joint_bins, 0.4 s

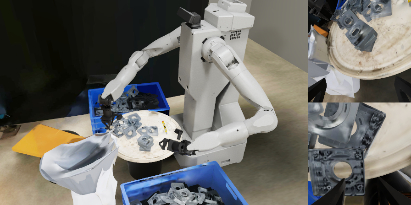R joints -55 -26 79 63 27 13 72, 647 -97 70, -5 5 -100, 63 78 1, 42. L joints -29 53 5 -105 -2 -33 48, 383 319 162, 31 -81 -50, -83 3 -56, 89. Camera 881 1502 1352, -28 -78 -56, -94 34 0

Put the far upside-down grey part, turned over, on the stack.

131 132 130 120 130 131 121 123 128 128 128 128 128 128 128 253
